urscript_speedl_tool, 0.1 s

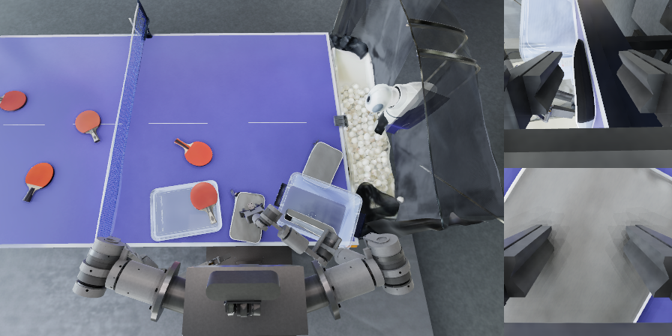R -12 1406 268, -15 91 39, 93 0 36, 59. L -129 1433 18, 90 13 42, -12 99 -5, 47. Camera 1448, 0 94 34, 100 0 0

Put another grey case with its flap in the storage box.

speedl(in_tool([-0.119, -0.042, -0.057, -0.03, 0.01, 0.14]), a=5) # right
rq_move(48) # right
speedl(in_tool([0.000, 0.000, 0.000, 0.00, 0.00, 0.00]), a=5) # left
rq_move(91) # left
